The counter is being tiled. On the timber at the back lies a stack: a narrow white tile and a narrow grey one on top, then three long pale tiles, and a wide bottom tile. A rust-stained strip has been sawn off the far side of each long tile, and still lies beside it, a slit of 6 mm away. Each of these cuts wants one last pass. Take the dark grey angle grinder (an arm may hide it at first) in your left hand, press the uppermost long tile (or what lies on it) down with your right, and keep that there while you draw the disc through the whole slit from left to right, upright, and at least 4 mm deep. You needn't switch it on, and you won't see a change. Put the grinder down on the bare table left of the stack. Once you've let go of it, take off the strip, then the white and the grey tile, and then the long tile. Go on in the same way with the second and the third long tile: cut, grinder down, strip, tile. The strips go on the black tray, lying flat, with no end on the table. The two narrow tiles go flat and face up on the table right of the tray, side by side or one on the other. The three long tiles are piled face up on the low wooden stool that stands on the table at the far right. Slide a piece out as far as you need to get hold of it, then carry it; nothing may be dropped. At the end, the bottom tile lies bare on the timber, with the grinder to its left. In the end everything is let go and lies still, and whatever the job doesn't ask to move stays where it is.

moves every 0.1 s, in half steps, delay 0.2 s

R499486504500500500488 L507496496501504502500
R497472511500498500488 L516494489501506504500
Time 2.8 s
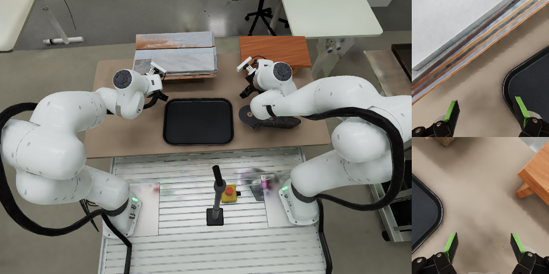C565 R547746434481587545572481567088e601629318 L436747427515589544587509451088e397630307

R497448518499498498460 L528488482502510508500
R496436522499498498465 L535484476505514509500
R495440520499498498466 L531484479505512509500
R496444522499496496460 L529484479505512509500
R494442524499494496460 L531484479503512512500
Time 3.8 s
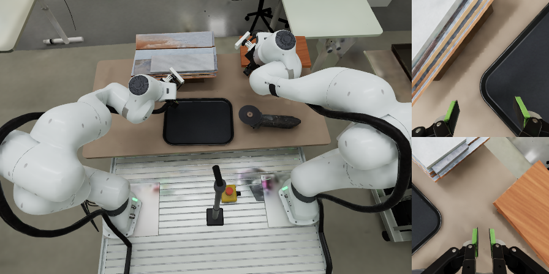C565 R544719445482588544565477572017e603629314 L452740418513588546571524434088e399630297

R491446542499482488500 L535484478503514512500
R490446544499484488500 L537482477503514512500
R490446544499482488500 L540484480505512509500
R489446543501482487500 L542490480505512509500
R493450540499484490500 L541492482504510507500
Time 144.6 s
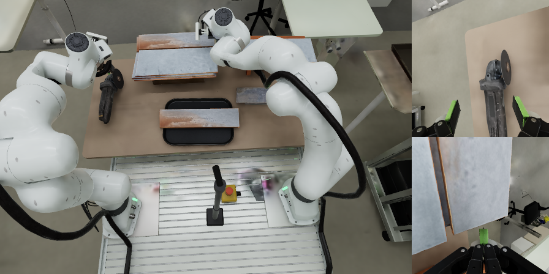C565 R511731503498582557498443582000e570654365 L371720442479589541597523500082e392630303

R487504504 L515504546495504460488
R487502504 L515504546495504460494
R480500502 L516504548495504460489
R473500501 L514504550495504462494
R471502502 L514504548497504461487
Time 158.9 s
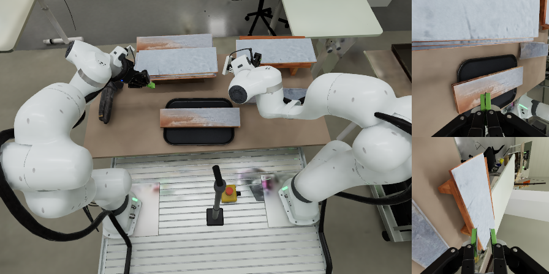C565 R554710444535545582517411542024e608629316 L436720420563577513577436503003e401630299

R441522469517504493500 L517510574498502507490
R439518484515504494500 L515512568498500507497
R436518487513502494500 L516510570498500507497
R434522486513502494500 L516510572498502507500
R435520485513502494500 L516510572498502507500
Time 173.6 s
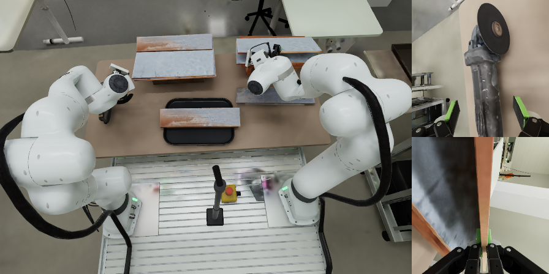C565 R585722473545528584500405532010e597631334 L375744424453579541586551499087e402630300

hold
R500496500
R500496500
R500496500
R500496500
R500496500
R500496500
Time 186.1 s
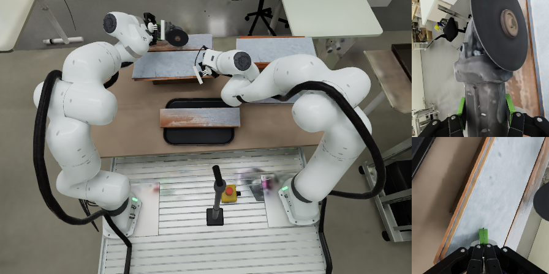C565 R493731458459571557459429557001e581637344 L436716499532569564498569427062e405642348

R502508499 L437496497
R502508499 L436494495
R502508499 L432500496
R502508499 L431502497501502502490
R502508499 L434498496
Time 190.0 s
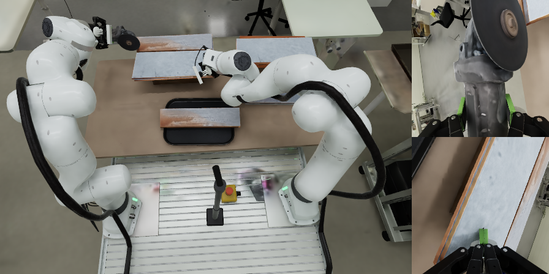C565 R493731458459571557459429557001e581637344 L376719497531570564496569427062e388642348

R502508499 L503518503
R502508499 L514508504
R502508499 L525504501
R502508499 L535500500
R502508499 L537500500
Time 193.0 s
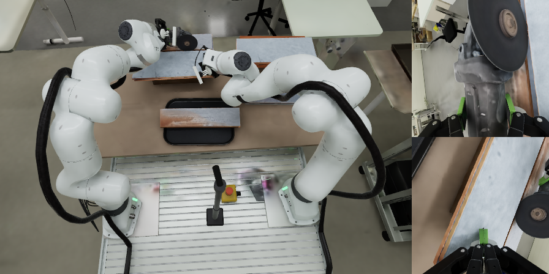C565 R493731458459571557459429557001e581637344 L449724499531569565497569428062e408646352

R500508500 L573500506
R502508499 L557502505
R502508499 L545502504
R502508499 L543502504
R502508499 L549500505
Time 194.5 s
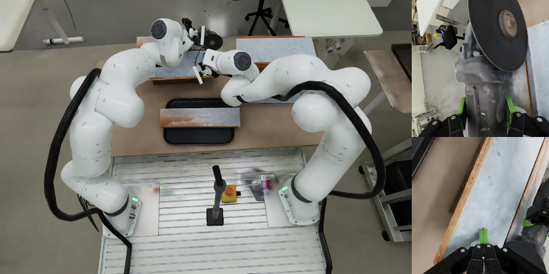C565 R493731458459571557459429557001e581637344 L479724500531569565497569428062e422652355

R502508499 L505500505
R502508499 L507498504
R502508499 L507498504
R502508499 L505500505
R502508499
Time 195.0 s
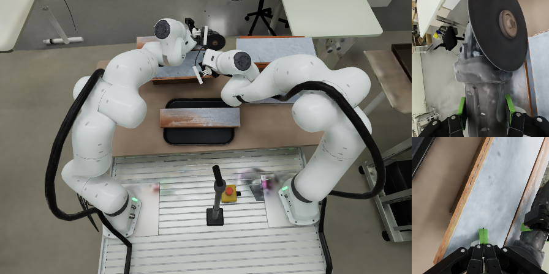C565 R493731458459571557459429557001e581637344 L482724500531569565497569428062e424653355

R502508499
R502508499
R502508499
R502508499
R502508499
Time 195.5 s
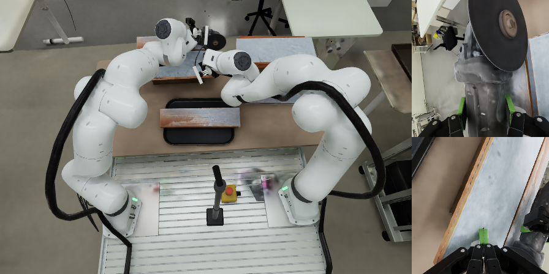C565 R493731458459571557459429557001e581637344 L482724500531569565497569428061e424653355

R502508499
R502508499
R502508499
R502508499
R502508499
R502508499
R502508499 L502492499
R502508499 L504486499
R502508499 L506472498
R502508499 L503462497
R502508499 L482458497
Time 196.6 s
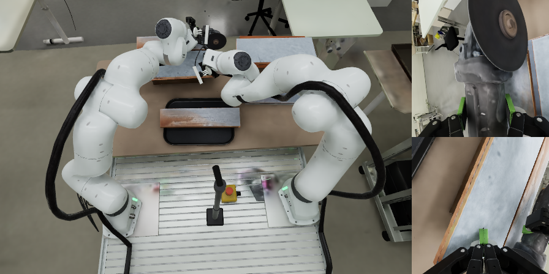C565 R493731458459571557459429557001e581637344 L483722501531569566496570429061e424653355

R502508499 L464462498
R502508499 L439478497
R502508499 L431486492499498498490
R502508499 L433488490
R502508499 L435488489499496498490
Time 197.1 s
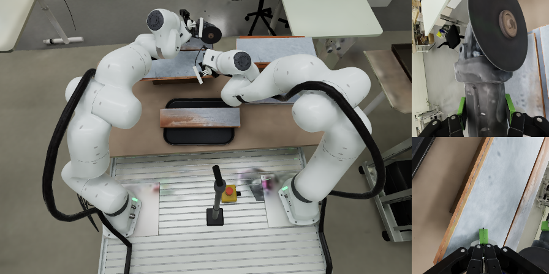C565 R493731458459571557459429557001e581637344 L474713501530569566497570429061e420649352

R502506499 L435490491
R502506499 L433496490500496500490
R513486501 L433496490499496498490
R521468500 L435494489499494498490
R527450501500502500500 L435492489
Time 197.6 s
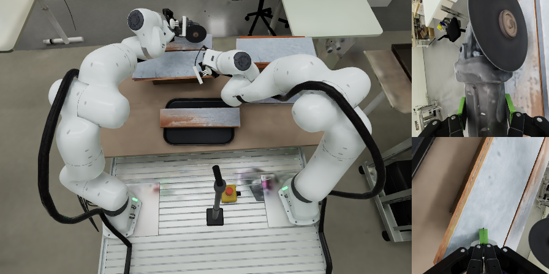C565 R493731458459571557459429557001e581637344 L456711500528569567500570429061e413644348

R521464521496512501500 L433492490499496498490
R519490545494522500500 L433494490499496498490
R517498566495524497500 L435494489499496498490
R513496567495526497500 L437494491499496498490
R515496567493528498500 L435492491499496498490
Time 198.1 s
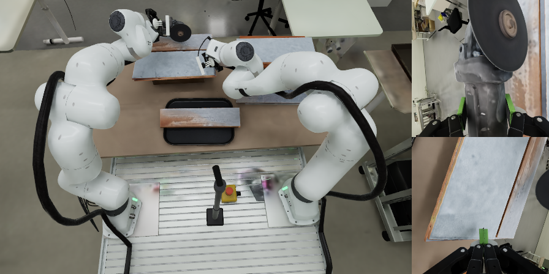C565 R500726465466573559465432564001e584636344 L437709498525568569504570429061e407641344

R514500571493528496500 L435492491499496498490
R514502571493526496500 L435492489499496498490
R514500571493526498500 L437494484497494497490
R514498571493528498500 L441496481497492497490
R516502570493528498500 L446498472495484497490
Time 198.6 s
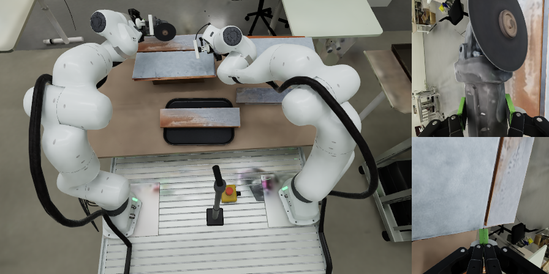C565 R504727480481578560479437575001e577641351 L420708497522568570507570429061e403639341

R511500570493526498500 L448502463495478497490
R510498556496520499500 L454506449492472500490
R508496543496516499500 L455506444491468498490
R502496520498508501500 L455506442490464501490
R498494509 L453506443492464500490
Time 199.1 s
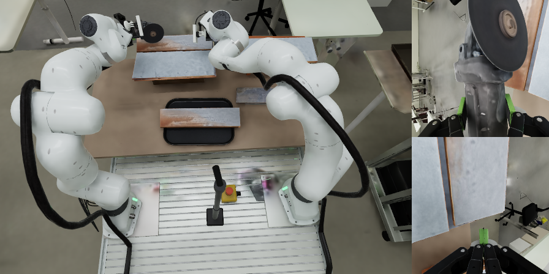C565 R508729498497581558496442581001e569651361 L405708490512571570521567429061e400635335

R498494499 L450508441490464501490
R499494498 L447508438490464501490
R499494498 L446504441490464501490
L453504445492466500490
L455506444491466498490
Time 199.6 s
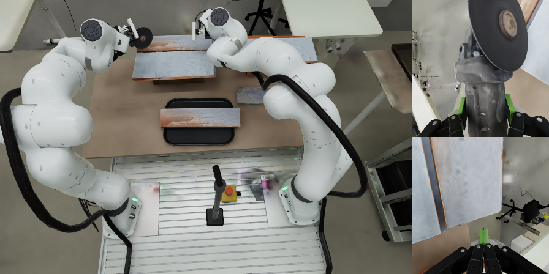C565 R509729500500582557499443582001e568653363 L391711474489577563546560434061e396632323

L451506443492466500490
L449504444490466501490
L451504443490464501490
L453506445490466501490
L451506443490466501490
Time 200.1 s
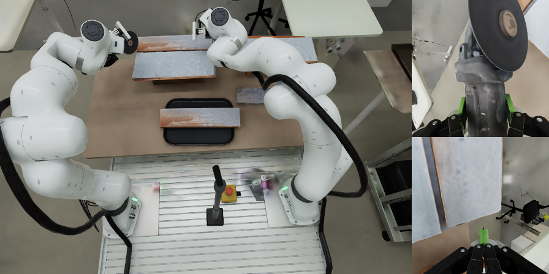C565 R509728500499582557499443582001e568653362 L380712462473581552564555446061e395630315

L456514446494468500490
L463522450498472501490
L480542458505478503490
L487558460509478504490
L490558465511482503490
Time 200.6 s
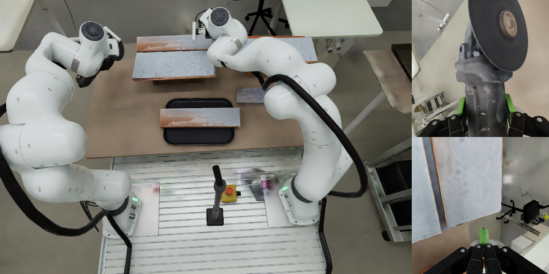C565 R509728500499582557499443582001e568653362 L368716449462585537578551465061e395630310

L491556467511484503490
L489554468513482502490
L491558467515482502490
L493564469513484502490
L490562472514484504490
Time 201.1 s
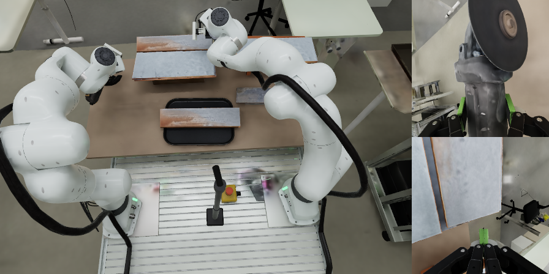C565 R509728500499582557499443582001e568653362 L367733440454580538583554487061e397630310

L490556474514484504490
L493532483509490504490
L491522492503496503490
L491520496
L491530496501498504490
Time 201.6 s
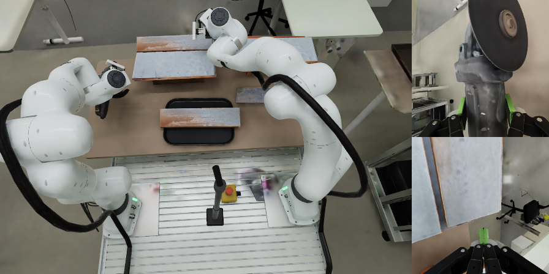C565 R509728500499582557499443582001e568653362 L366747434450576540584555501061e398630314

L495528495
L493516498503498503490
L491508498
L491510498
L493510498
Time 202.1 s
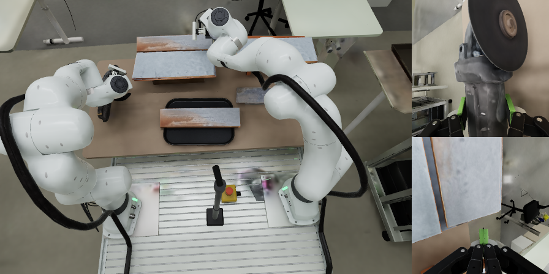C565 R509728500499582557499443582001e568653362 L366754433449576541584555503061e397631319

L494508500
L494508500
L493504498
L493500498
L491494498
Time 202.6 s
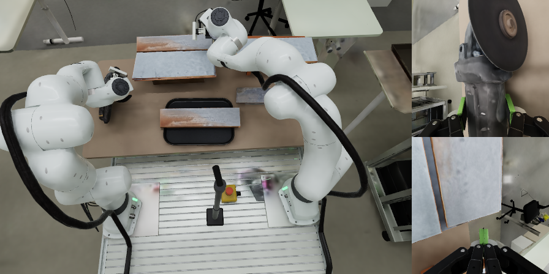C565 R509728500499582557499443582001e568653362 L366758433449575541584555504061e397631322

L491494498
L493494498
L493494498
L496494499
L498498499
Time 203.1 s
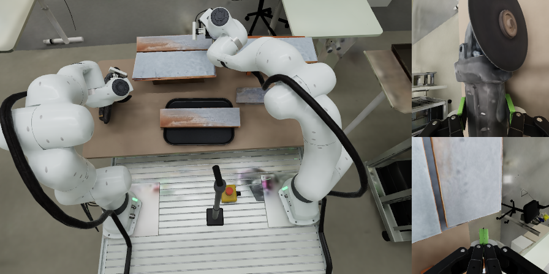C565 R509728500499582557499443582001e568653362 L366758433448575541583555504061e396632322

hold
hold
hold
hold
hold
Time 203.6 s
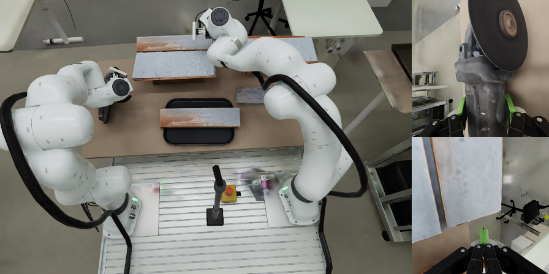C565 R509728500499582557499443582001e568653362 L365758433448575541583556504061e397632322

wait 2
L500508500
L500514500502498499490
L500518500
L500514500
L504512499499500498527
L503508497499500498527
L503508497499500498527
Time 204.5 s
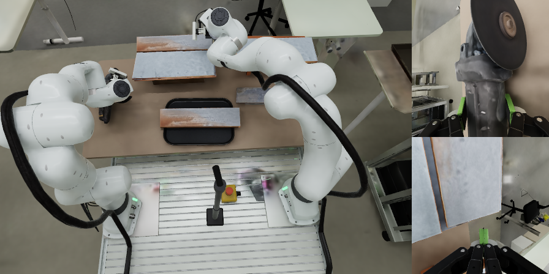C565 R509728500499582557499443582001e568653362 L365759433447574541582556505061e396632324

L502514491498500499520
L504524486495498497512
L503512495
L516480489
L527458478
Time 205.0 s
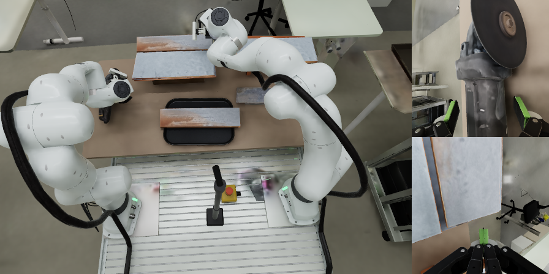C565 R509728500499582557499443582001e568653362 L365760433447574541583556505088e396632324

L532436474499500498500
L527434478499500496500
L518450484
L508450500497500490500
L501444512496500487500
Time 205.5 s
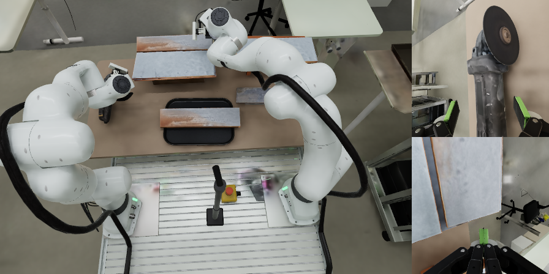C565 R509728500499582557499443582001e568653362 L371746430449575542584554505088e400630310

L495438520496502485500
R500502500 L499442519498502484500
R500506500 L502444522498500484500
R500508500 L498446521496500485500
R500518500 L501456527494502479500
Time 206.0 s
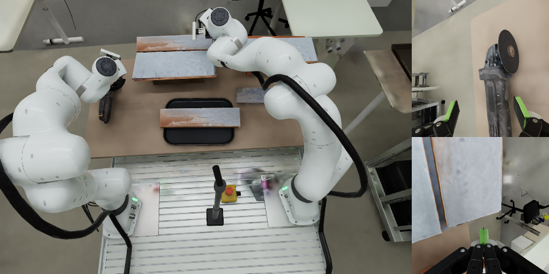C565 R509728500499582557499443582001e568653362 L371732433457580542589546504088e399630301

R498528501 L507464533496504470500
R494522500 L508480541496504464490
R488508501 L514498544493504462490
R484496501 L521510544493504460486
R484500502 L519506545495504460494
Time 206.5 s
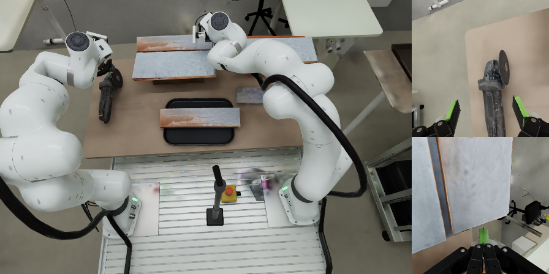C565 R508733499499582557499443582001e567654363 L371720443479589540597522501082e394630304

R484504502 L516504543495506460488
R486504502 L518506543495506460493
R479500500 L519506546495504460488
R473500499 L517506547495504460494
R469500500 L517504545497506459489
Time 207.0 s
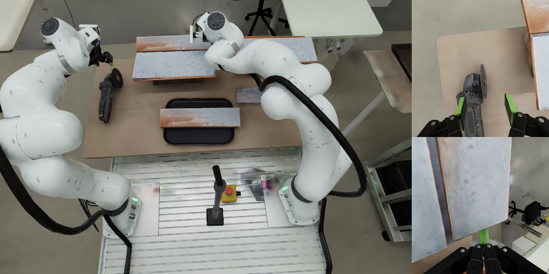C565 R505733499499582557499443582001e566655364 L376722454513592537599487498064e391631318

R470502502 L517504545497506459494
R471502502 L515504546497504459487
R471502500 L515502546495504460492
R477500498 L516502548497504461487
R481500499 L515500546497504461494
